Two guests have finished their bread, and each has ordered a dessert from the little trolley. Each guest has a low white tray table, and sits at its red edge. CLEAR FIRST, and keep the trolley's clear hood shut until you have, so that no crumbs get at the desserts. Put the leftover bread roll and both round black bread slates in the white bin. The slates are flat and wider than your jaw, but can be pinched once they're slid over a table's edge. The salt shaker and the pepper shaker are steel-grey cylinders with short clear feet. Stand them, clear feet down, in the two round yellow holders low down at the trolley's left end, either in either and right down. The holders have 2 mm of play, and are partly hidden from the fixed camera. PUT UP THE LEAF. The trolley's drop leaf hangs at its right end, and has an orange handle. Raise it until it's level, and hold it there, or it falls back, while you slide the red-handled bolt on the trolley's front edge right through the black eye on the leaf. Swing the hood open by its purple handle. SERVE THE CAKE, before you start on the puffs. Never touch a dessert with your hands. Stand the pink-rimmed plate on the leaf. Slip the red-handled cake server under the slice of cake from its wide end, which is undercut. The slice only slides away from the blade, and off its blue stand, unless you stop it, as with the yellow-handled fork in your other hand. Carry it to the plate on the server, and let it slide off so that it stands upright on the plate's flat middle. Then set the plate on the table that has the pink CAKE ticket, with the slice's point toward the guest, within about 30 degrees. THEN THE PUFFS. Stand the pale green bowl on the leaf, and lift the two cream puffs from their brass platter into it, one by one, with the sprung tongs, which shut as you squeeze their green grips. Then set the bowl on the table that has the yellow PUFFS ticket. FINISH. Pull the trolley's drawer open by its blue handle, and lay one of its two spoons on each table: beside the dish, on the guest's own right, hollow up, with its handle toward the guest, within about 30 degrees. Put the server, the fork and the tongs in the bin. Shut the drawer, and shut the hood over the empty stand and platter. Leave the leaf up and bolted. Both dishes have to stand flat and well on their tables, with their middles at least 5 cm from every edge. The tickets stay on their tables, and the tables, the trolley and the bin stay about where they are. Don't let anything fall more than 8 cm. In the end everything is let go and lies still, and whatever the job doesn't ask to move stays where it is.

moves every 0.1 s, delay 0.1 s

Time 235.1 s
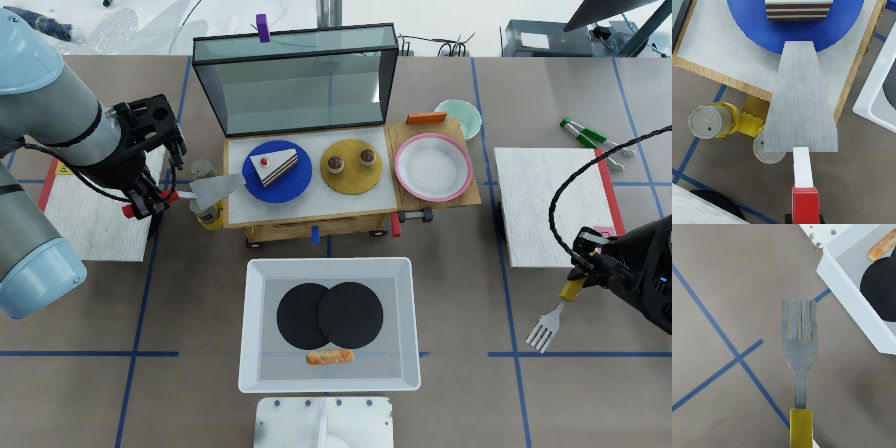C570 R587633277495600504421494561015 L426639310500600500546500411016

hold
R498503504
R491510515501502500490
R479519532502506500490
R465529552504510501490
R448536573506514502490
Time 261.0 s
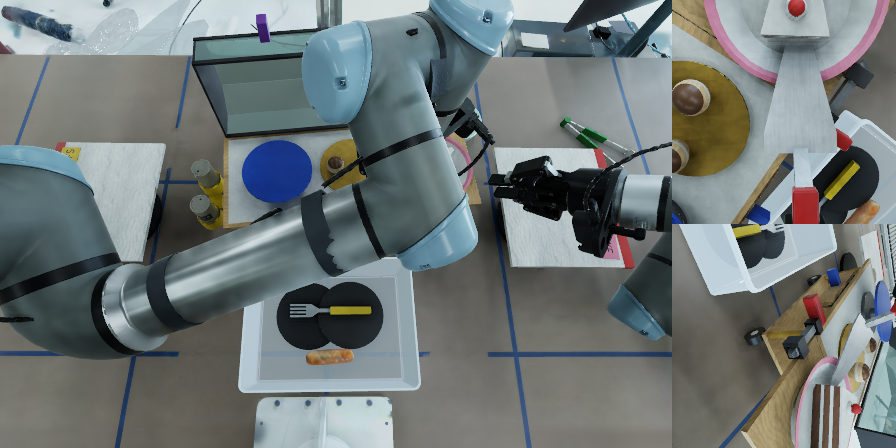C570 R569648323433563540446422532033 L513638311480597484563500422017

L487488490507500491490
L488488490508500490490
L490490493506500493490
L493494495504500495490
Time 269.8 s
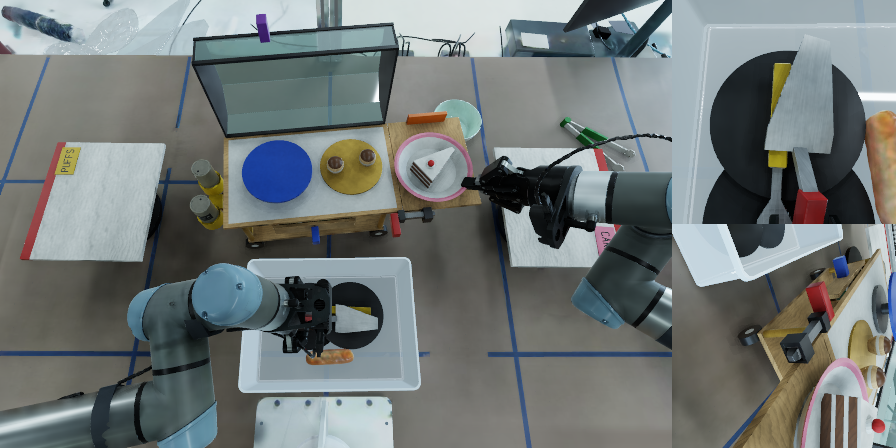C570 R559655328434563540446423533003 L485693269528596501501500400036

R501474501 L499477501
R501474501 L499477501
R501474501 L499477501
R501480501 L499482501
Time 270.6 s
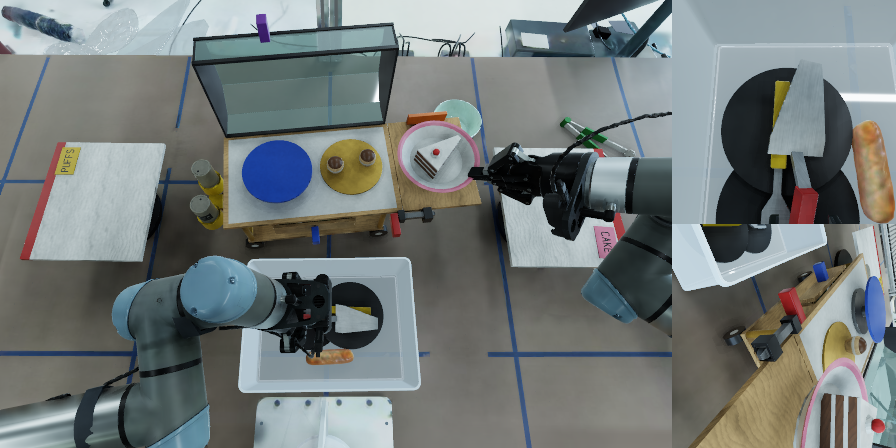C570 R560646328434563540446423533003 L485684269528596501501500400036

hold
hold
hold
hold
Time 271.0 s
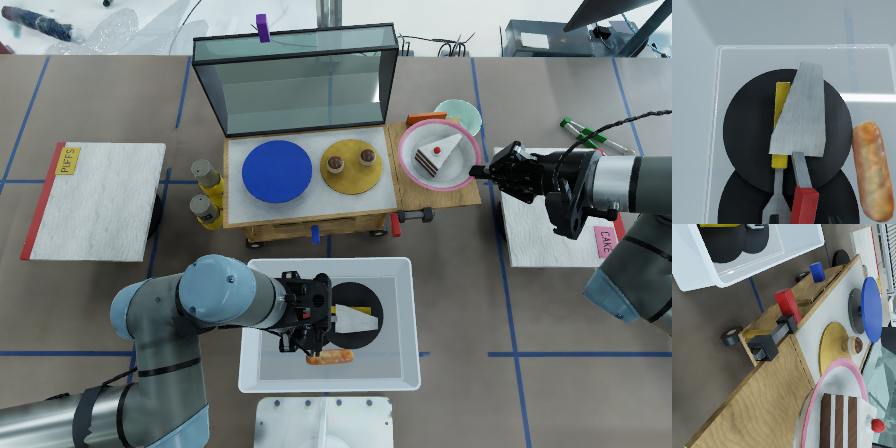C570 R560645328433563540446422532003 L484683270528596501501500400036

hold
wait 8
R520508497499506500496
R566521488496520500496
R612529477495533500496
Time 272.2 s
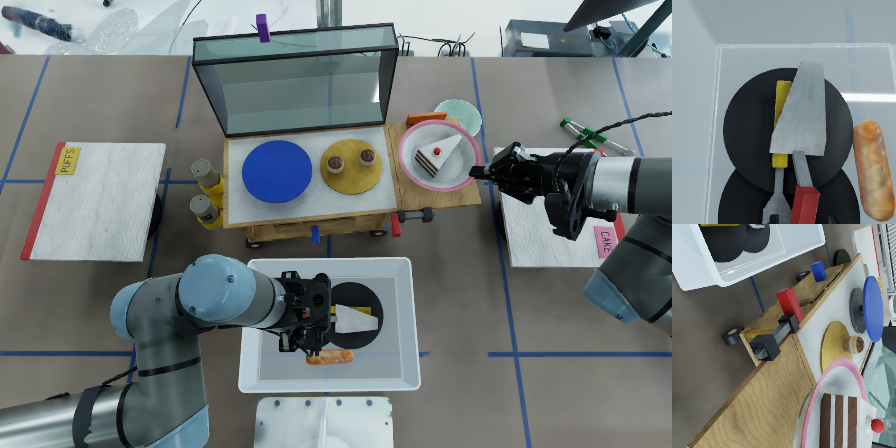C570 R561646328434563541446423533003 L484684270528596501501500400036

R603524478496530500496
R601518477497529500496
R569509484498520500496
R544504489499513501496
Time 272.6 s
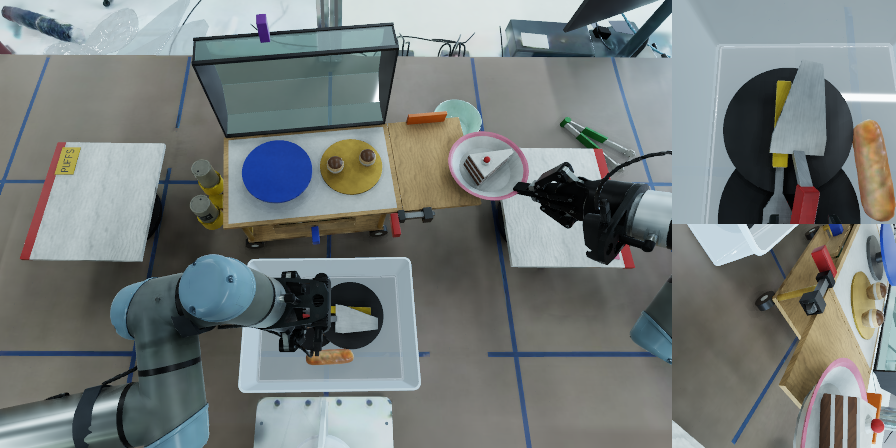C570 R587653323447565554457424549003 L484684270528596501501500400036

R525501494499507501496
R512500497500504501496
R506499498
R502499499
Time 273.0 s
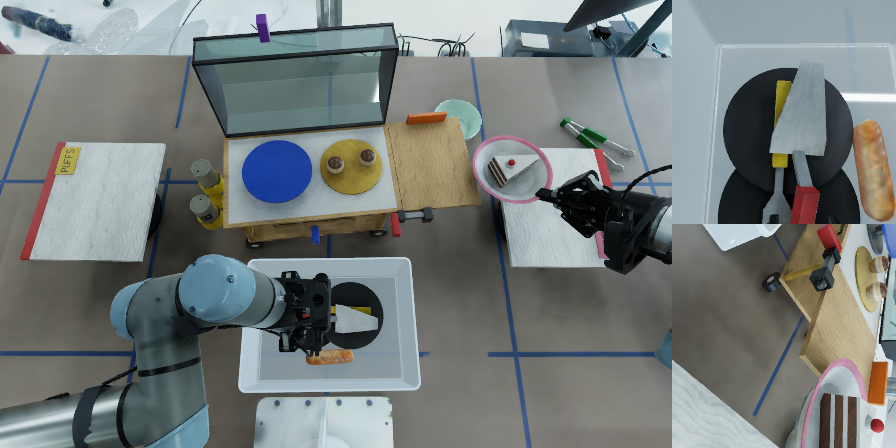C570 R593654321450565557461424552003 L484684270528596501501500400036

hold
hold
hold
hold
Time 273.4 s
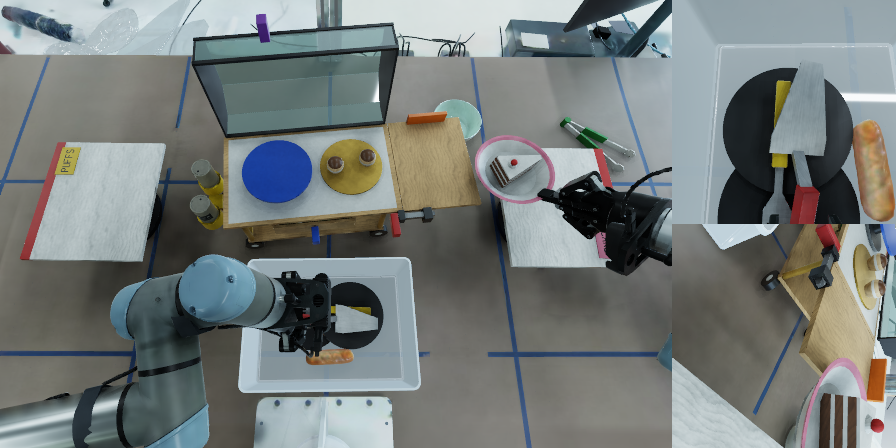C570 R593653321450565558462424552003 L484684270528596501501500400036

hold
R503503499500501499496
R513510494500504499496
R527518488500509499496
R544526480500515500496
R559529474500519500496
R569528471501522500496
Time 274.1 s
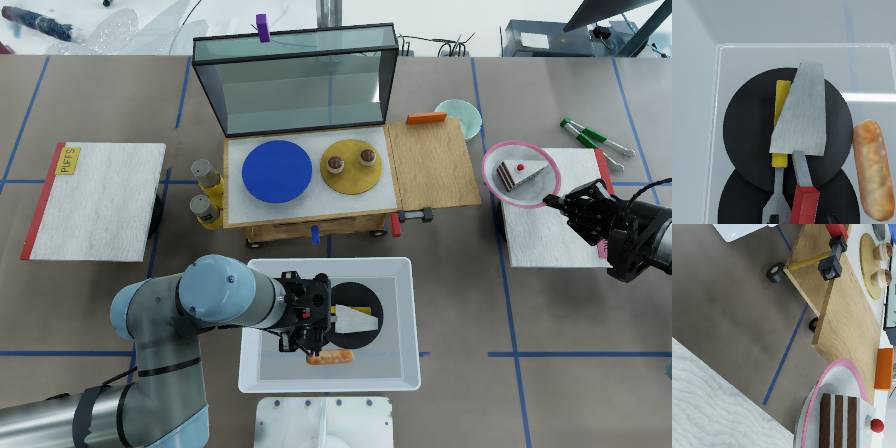C570 R598657318454565561465424555003 L484684270528596501501500400036

R573523471502521500496
R568516474503519500496
R555509480503515500496
R538505486503510500496
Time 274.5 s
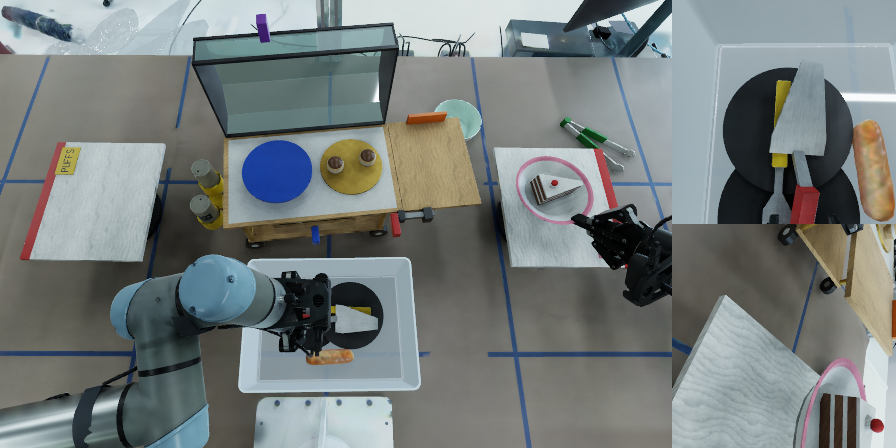C570 R614663312465564568475423559003 L484684270528596501501500400036

R524502492502506500496
R513501496501503500496
R507501498
R504501499
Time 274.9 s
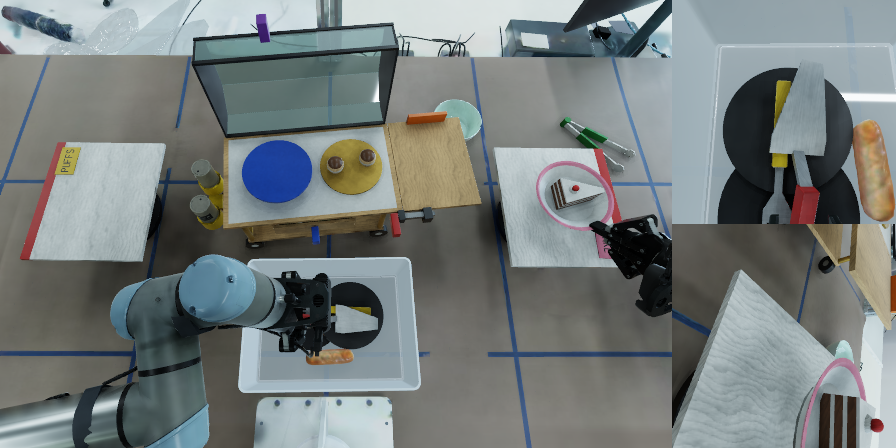C570 R621663309469563572479422559003 L484684270528596501501500400036

R503501500
R502501500
hold
hold
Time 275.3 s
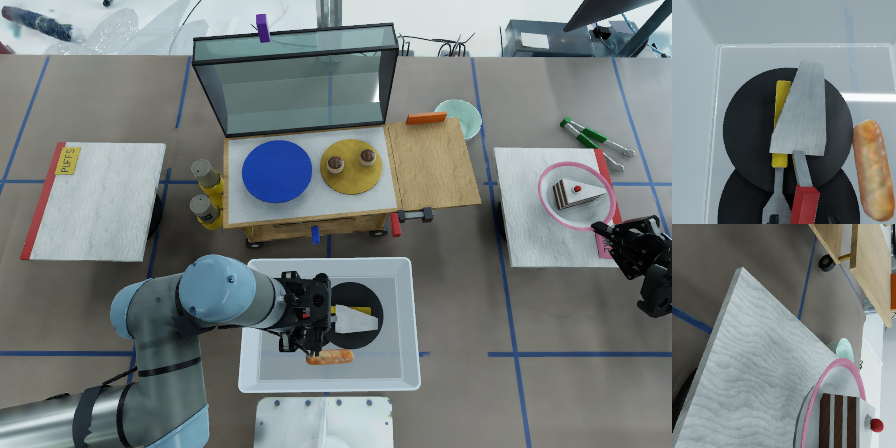C570 R622663309470563572479422559003 L484684270528596501501500400036

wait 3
R500504500
R500507500
R500511500
R498513500
R498515500
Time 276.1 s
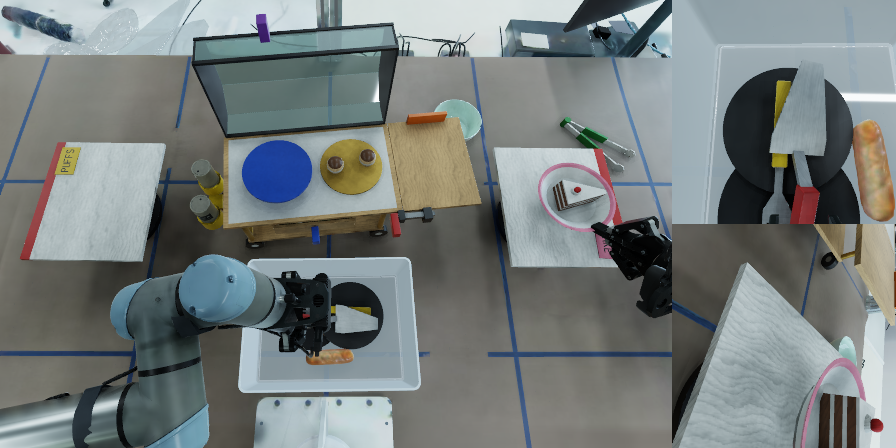C570 R622665309470563572479422559003 L484684270528596501501500400036

R498515500
R498516500
R498516500
R498512500
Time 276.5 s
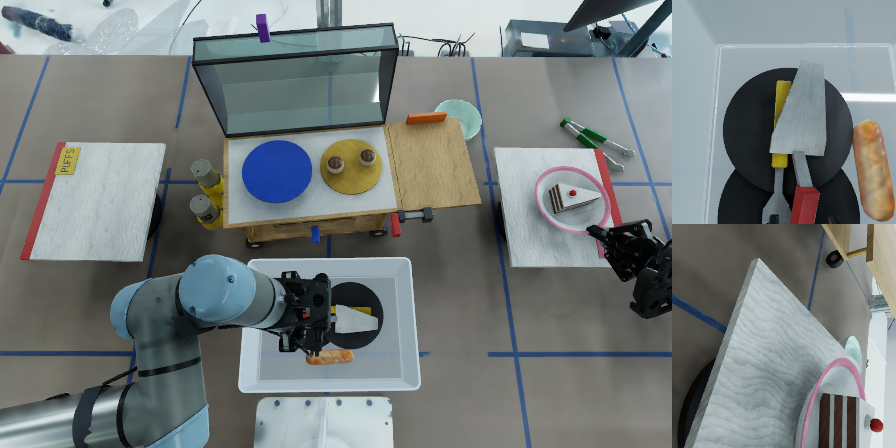C570 R622668309470563572479422559003 L484684270528596501501500400036

R498508500
R498504500500500500514
R498502500500500500512
R498501500500500500512
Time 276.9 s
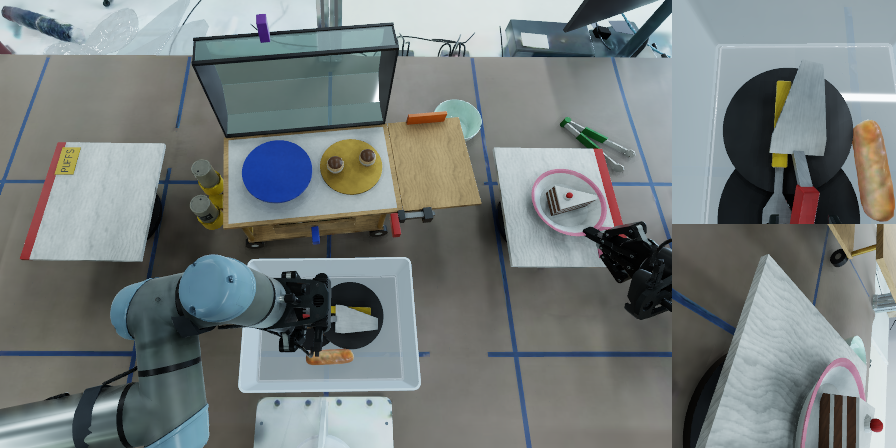C570 R622671309470563572479422559003 L484684270528596501501500400036

R499500500500500500512
R499500500500500500505
hold
hold
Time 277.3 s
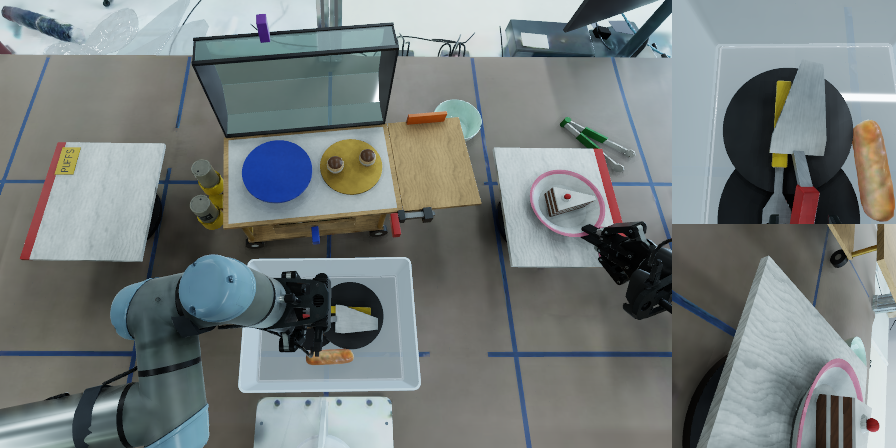C570 R622671309470563572479422559016 L484684270528596501501500400036

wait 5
R502496496
R504492491
R506488487
R507486484
R508485483
R507487486
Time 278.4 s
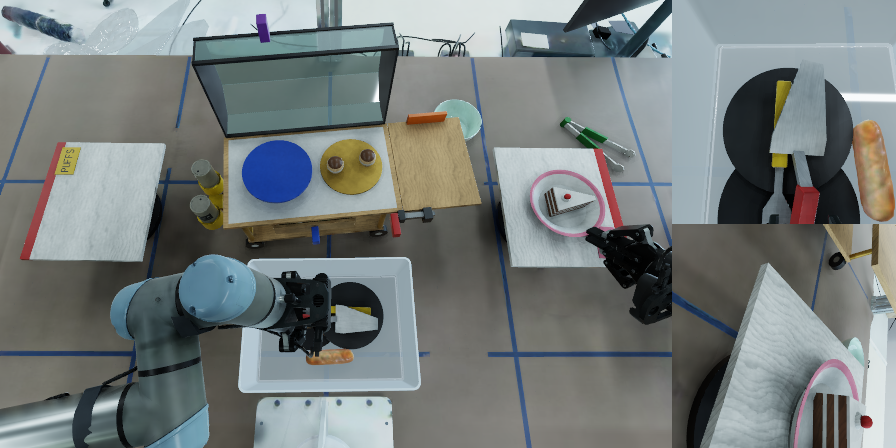C570 R622669306470563572479422559016 L484684270528596501501500400036

R506486488
R505485491
R503482494
R502479496
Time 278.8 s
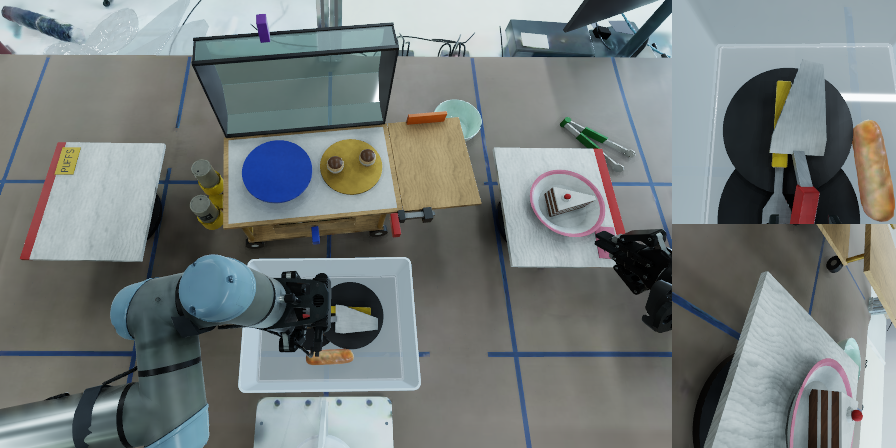C570 R624665303470563572479422559016 L484684270528596501501500400036

R502477498
R502478499
R502484499
R501490500
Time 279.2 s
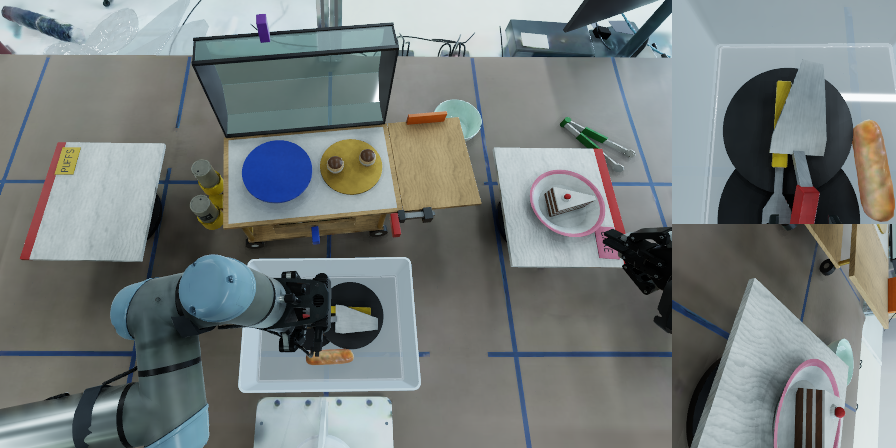C570 R624660303470563572479422559016 L484684270528596501501500400036

R501494500
R501497500
hold
hold
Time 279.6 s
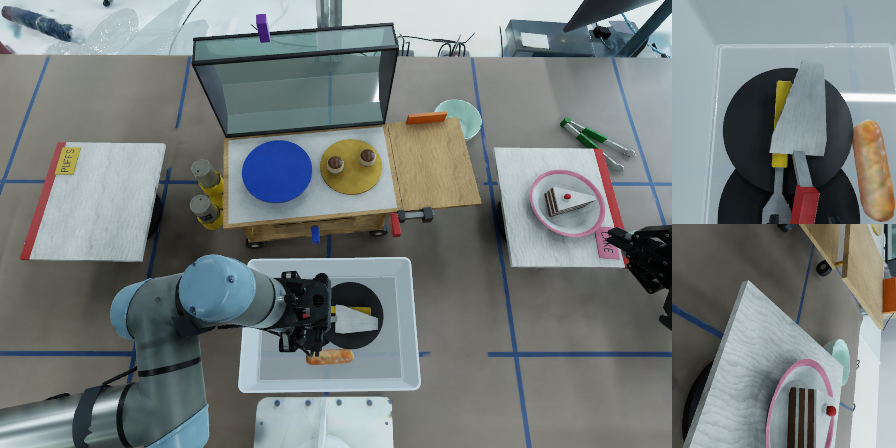C570 R624658303470563572479422559016 L484684270528596501501500400036

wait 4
L491496506499498502500
L467484522498491505500
L432466541496480510500
L394445557495468514500
L406451549495471513500
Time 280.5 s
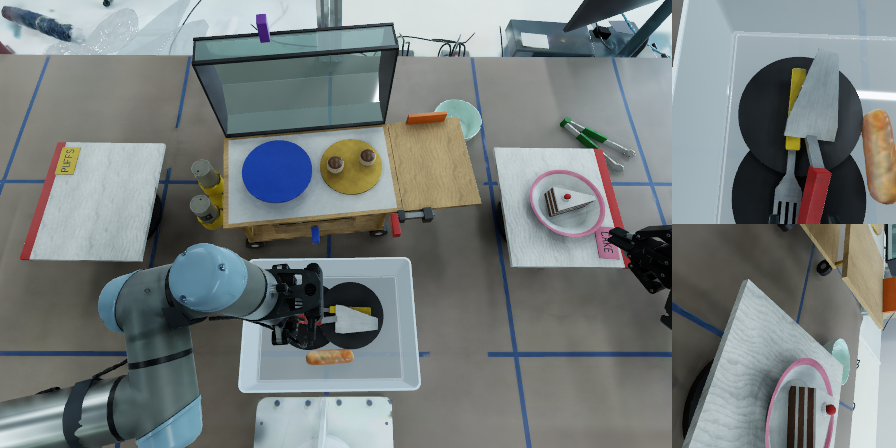C570 R624658303470563572479422559016 L478680274524597501508499400036

L385436549495463514500
L413451533496472511500
L395438530496465512500
L387430523495461512500
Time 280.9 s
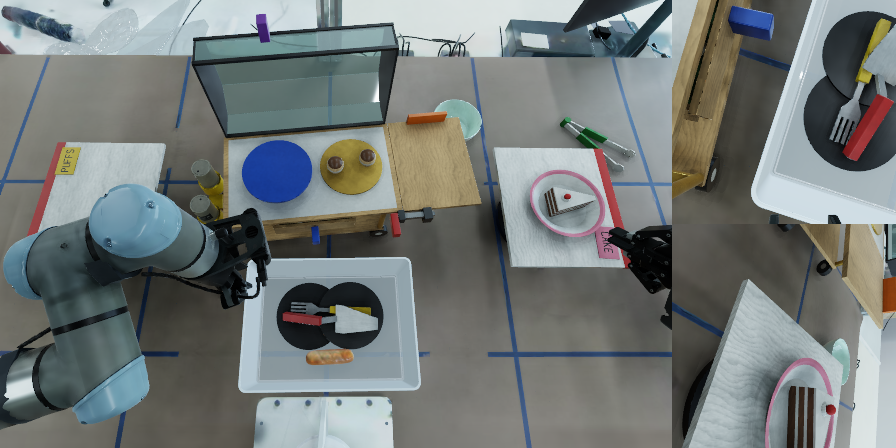C570 R624658303470563572479422559016 L451665287511599502537498407036

L408442516496468510500
L411441509496468509500
L430453504497474507500
L450466501498481505500
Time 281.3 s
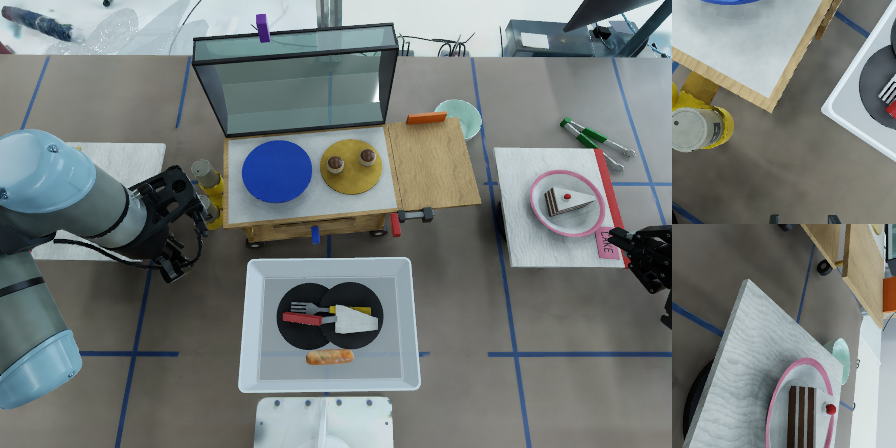C570 R624658303470563572479422559016 L430652291503600501559499419036

L468479500499488503500
L482488500499493502500
L491494500500496501500
L495497500
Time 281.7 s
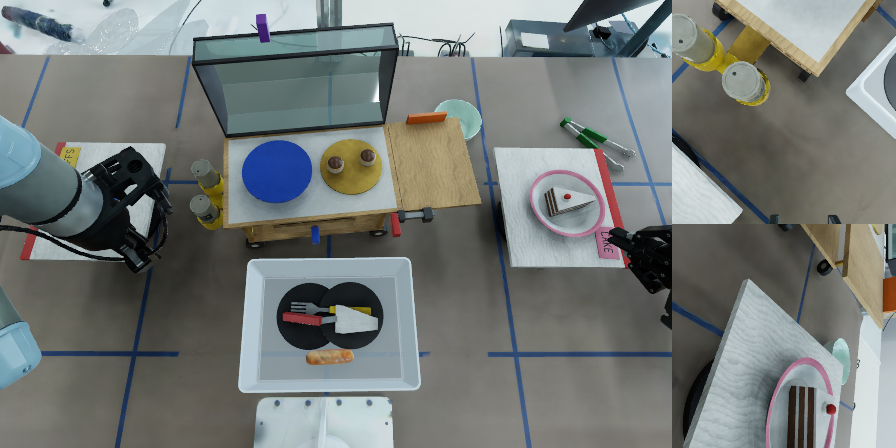C570 R624658303470563572479422559016 L420646291500600500569500428036

L497499500
hold
hold
hold
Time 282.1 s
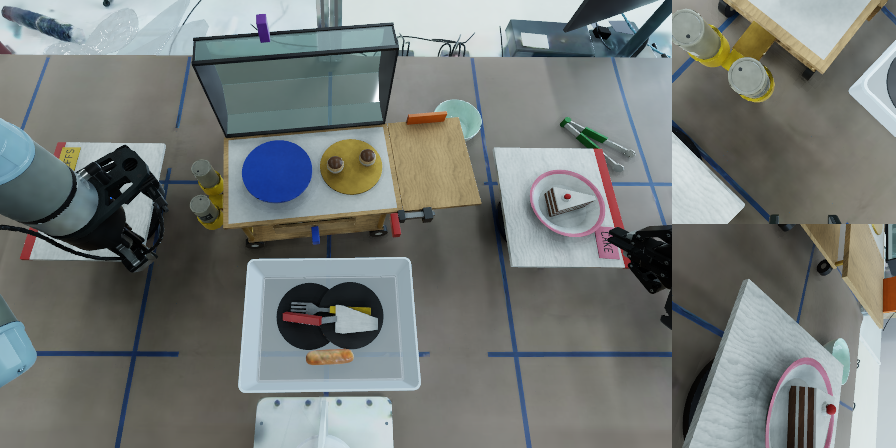C570 R624658303470563572479422559016 L420645291500600500570500429036

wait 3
R500501501499501500500
R499504504496504501500
R499507509492509503500
R499509516487515506500
R501510522482522509500
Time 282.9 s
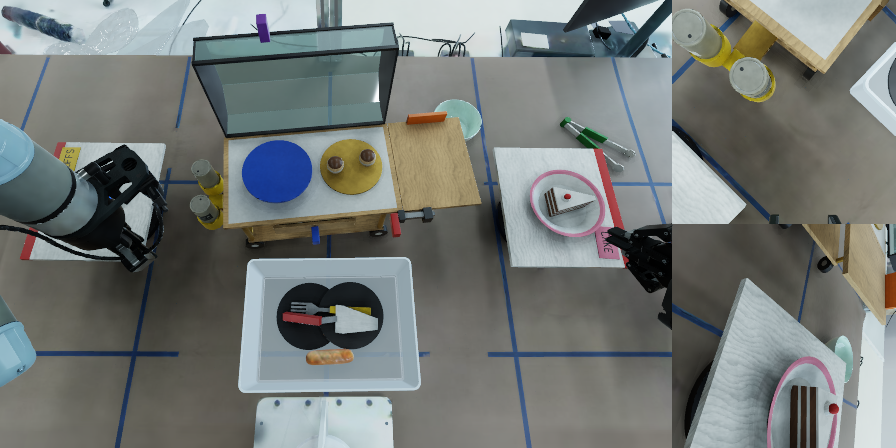C570 R624659304472565570482425563015 L420645291500600500570500429036

R504508528477530513500
R509503532473537516500
R514494533471544519500
R518484532469550522500
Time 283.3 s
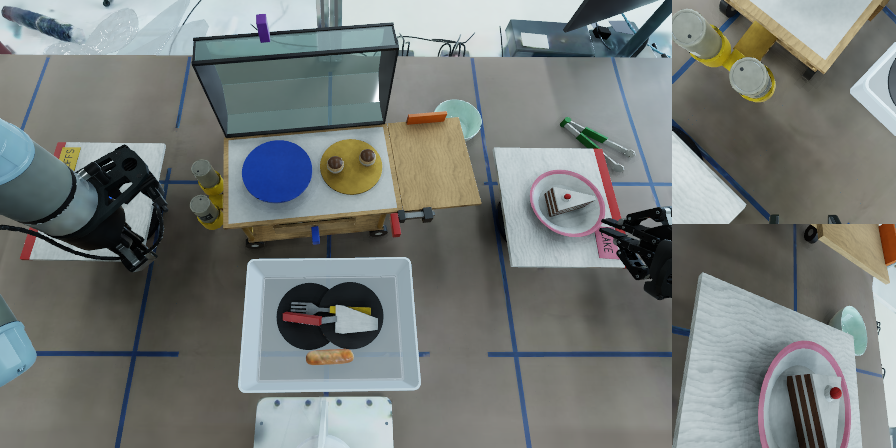C570 R625661310480574564504436576015 L420645291500600500570500429036

R520472529469554524500
R520461524470557526500
R518452518472557526500
R515447513474555526500
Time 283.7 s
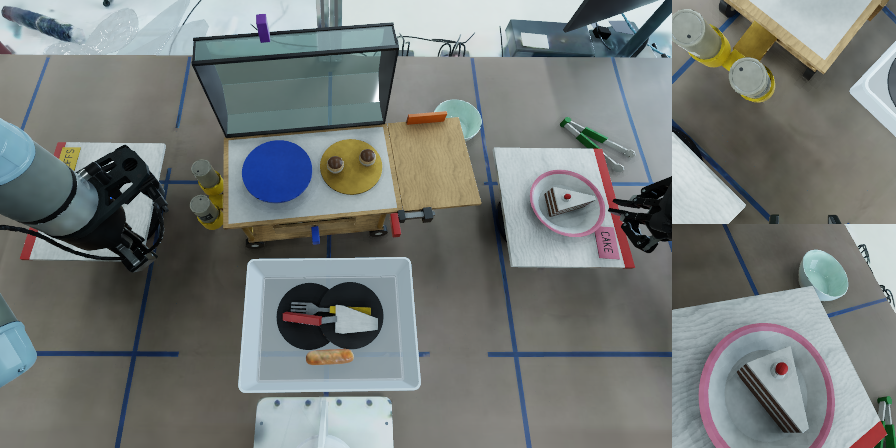C570 R629656317490586549548461579015 L420645291500600500570500428036

R512447508478549524500
R508451504482541521500
R505461502487531516500
R503473501492520510500
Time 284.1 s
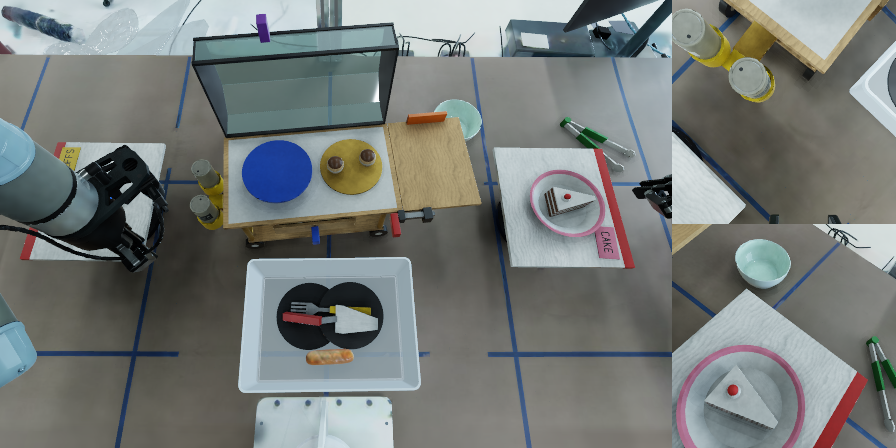C570 R633643320489593535584490553015 L420645291500600500570500428036

R502484500495512506500
R501491500498506503500
R501496500499503502500
R500498500
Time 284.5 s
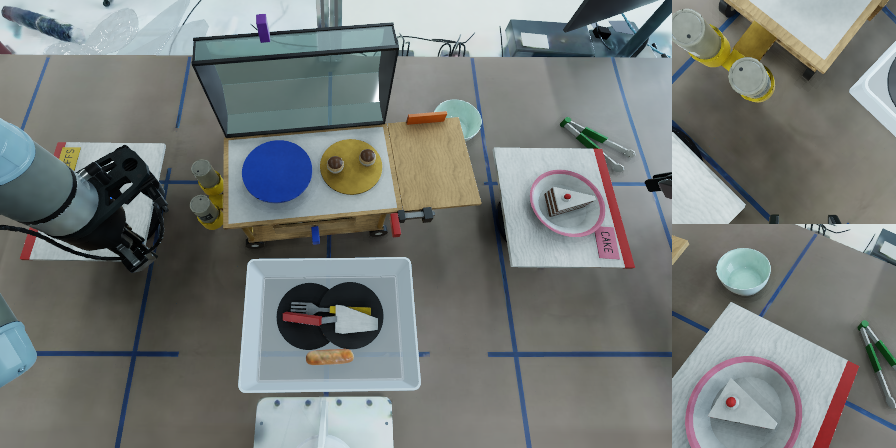C570 R633640320488594533589496545015 L420645291500600500570500429036

hold
hold
hold
hold
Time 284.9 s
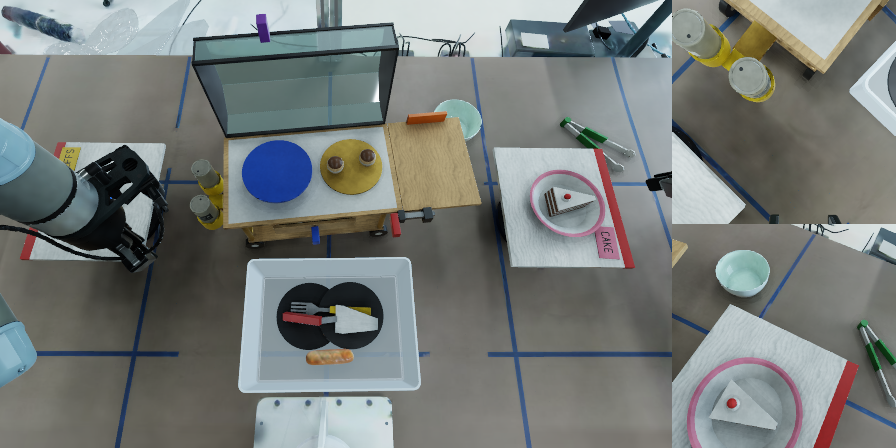C570 R633639320487594533590497544015 L420645291500600500570500429036

R500503503500501500500
R498511511498504501500
R494523524496509504500
R488537539493515506500
R480550554490522509500
R470560568488527511500
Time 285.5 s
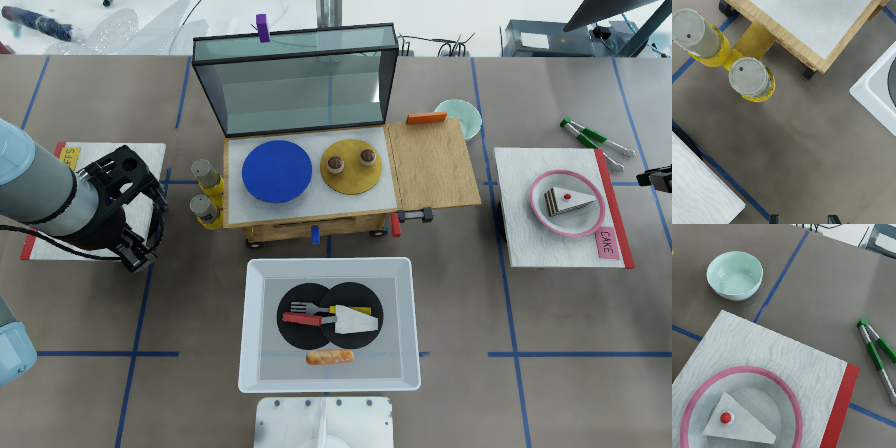C570 R632644325487594531592501538015 L420645291500600500570500429036

R460566580486532512500
R449568588485536512500
R439567592484539512500
R450550571487530509500
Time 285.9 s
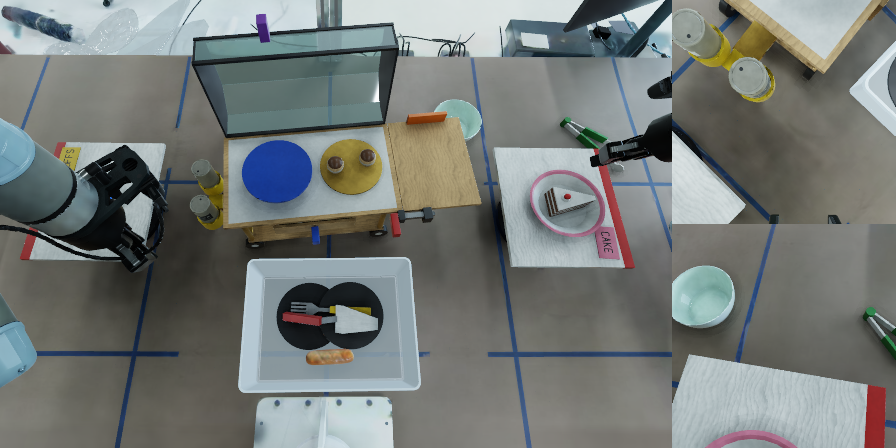C570 R624659343484596525598513513015 L420645291500600500570500429036

R443546570487531509500
R438541568487531508500
R431539569487533508500
R428535567487533507500
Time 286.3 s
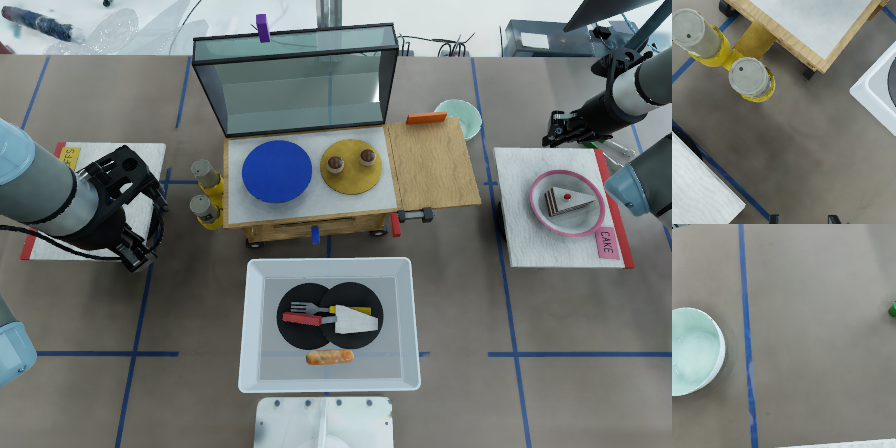C570 R609672364482597518596521481015 L420645291500600500570500429036

R430529560488531506500
R439523549489526505500
R453516535492519503500
R468510522495512502500
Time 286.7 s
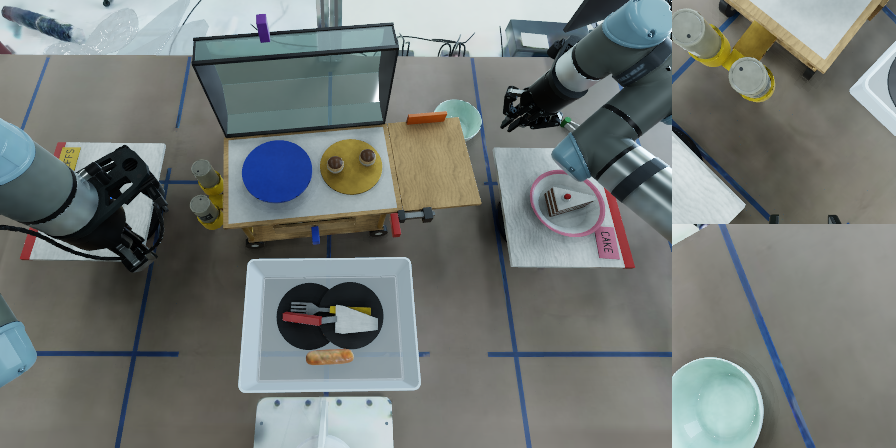C570 R595678377481597513588523458015 L420645291500600500570500429036

R481506512497507501500
R489504505498504500500
R494503502
R496502500
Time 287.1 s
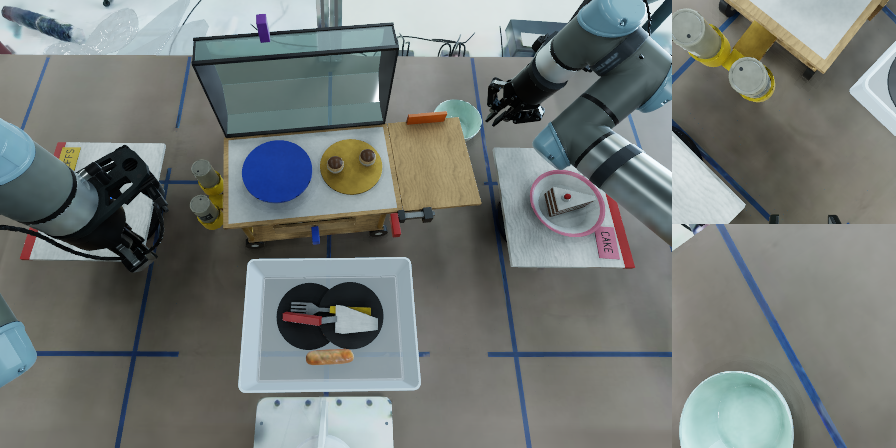C570 R589679381481597512584523450015 L420645291500600500570500429036

R498502499
R498502499
R499501499
hold
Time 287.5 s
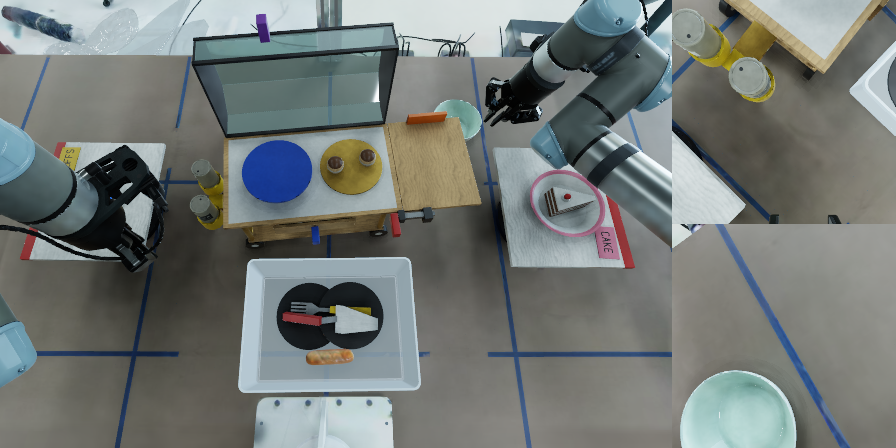C570 R588680381481598511583522450015 L420645291500600500570500429036

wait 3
R499505501500499500506
R498511503500499500506
R497517504500499501506
R496521505500500501506
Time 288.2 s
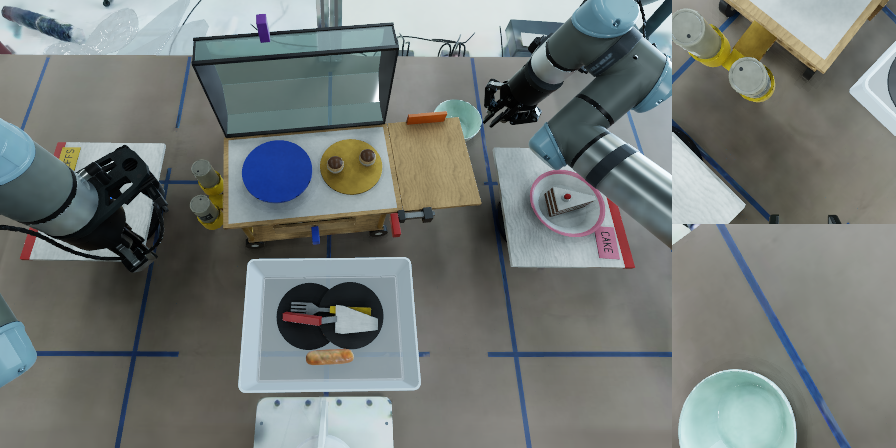C570 R588681381481598511584522450019 L420645291500600500570500429036

R495522506
R496518505
R496518504
R496519503
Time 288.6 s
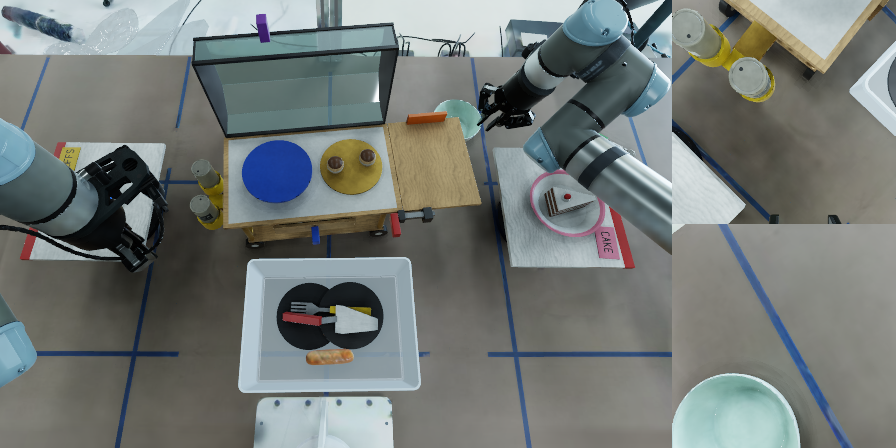C570 R587686382480597511584522450021 L420645291500600500570500429036

R495521503
R495522503
R495523503
R496519503
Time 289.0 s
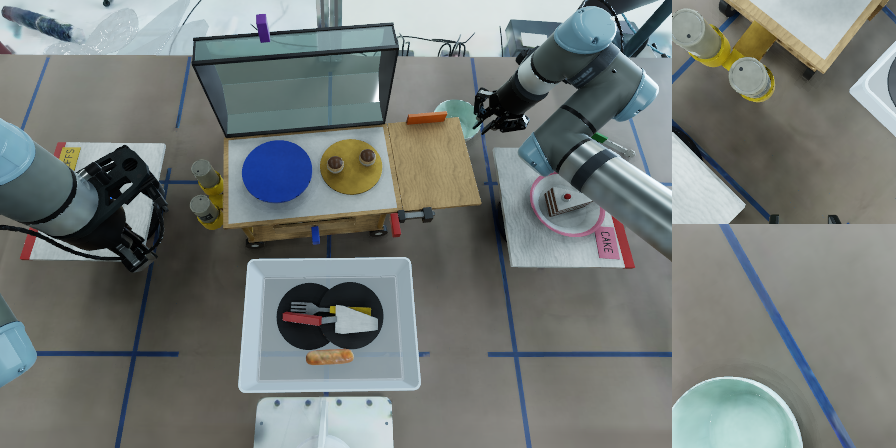C570 R586691383480597511584523450021 L420645291500600500570500429036

R497513502
R498508501
R499504501500500500478
R500502501500500500478
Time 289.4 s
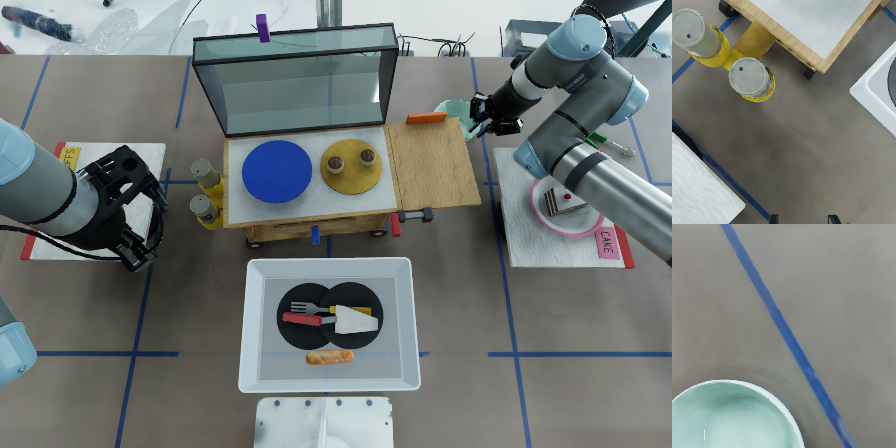C570 R585694383480597511584523450021 L420645291500600500570500429036

R500501501500500500478
hold
R500500500500500500489
hold
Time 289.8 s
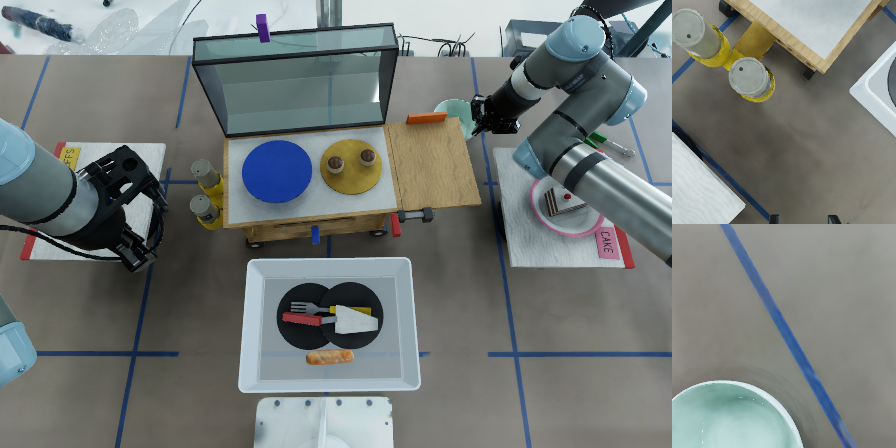C570 R585694384480597511584522450003 L420645291500600500570500429036

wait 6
R500494500
R501489500
R501483500
R502479500
R502475501
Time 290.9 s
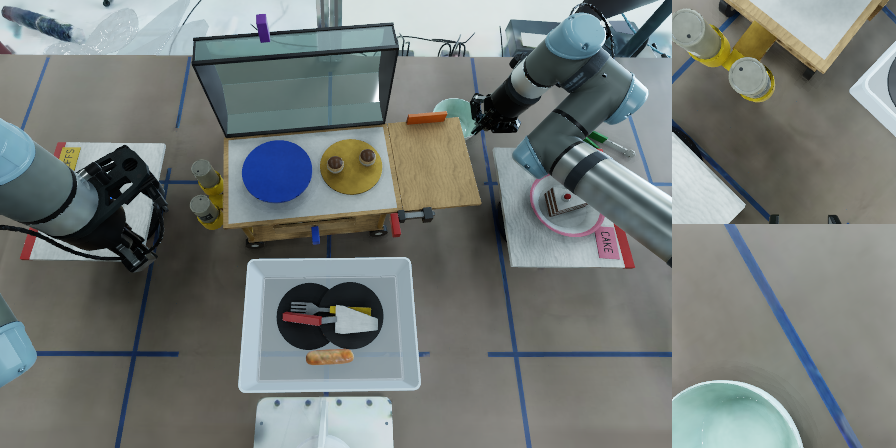C570 R585692383480597511584522450003 L420645291500600500570500429036

R502475501
R502474501
R502477501
R502483501
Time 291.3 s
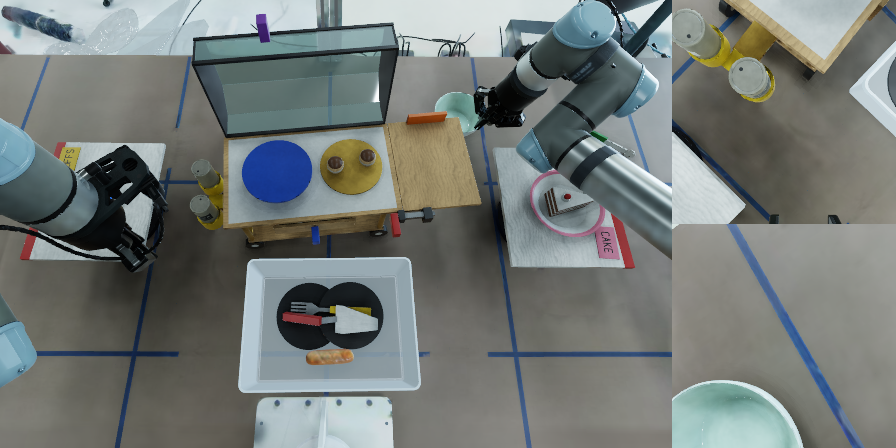C570 R585687383480597511584522450003 L420645291500600500570500429036

R502488501
R502493501
R502496501
R502498501
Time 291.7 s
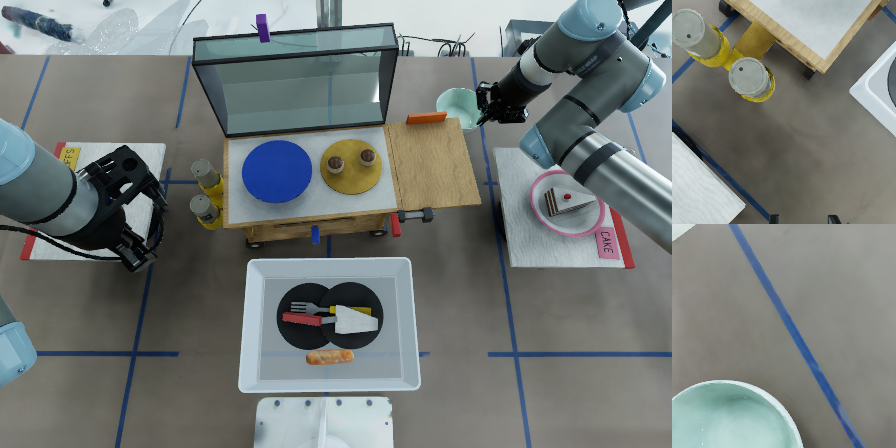C570 R585684383480597511584522450003 L420645291500600500570500429036

R502498501
R502499501
R502499501
hold
hold
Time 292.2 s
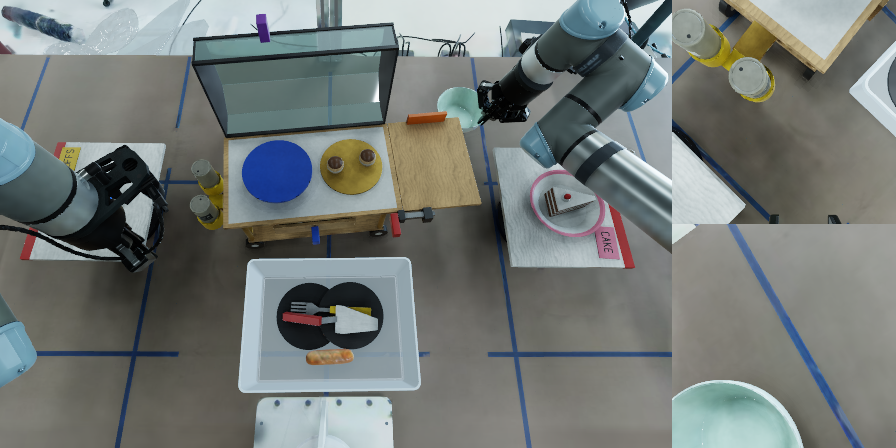C570 R585683383480597511584522450003 L420645291500600500570500429036

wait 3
R495496499500502500497
R484483497500506500497
R469464493500513499497
R453442486499520499497
R441423475499527500497
